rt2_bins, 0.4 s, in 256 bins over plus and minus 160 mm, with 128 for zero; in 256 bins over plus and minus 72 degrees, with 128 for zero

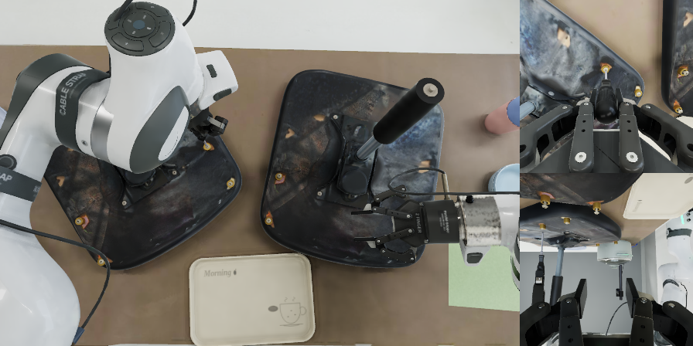R 449 -181 238, -7 91 -42, -100 -7 1, 45. L 641 133 223, -1 0 -100, -34 -94 0, 26. Camera 450 15 874, 15 -1 -99, 1 -100 1

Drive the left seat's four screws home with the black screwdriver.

0 128 128 128 128 128 128 123 128 128 127 128 128 128 255
